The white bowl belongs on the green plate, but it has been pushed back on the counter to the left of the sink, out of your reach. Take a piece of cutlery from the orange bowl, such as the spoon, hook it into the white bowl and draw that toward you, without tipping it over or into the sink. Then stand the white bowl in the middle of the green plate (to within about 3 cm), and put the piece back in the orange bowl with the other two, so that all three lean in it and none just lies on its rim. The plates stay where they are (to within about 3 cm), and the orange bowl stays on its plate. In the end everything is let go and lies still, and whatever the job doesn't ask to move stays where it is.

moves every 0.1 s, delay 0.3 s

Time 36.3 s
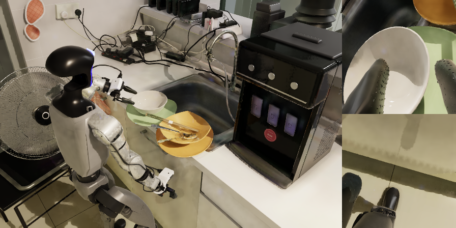C534 R497765484536583543580496441077e464685452 L462662526591542503479552417039e394673520

done
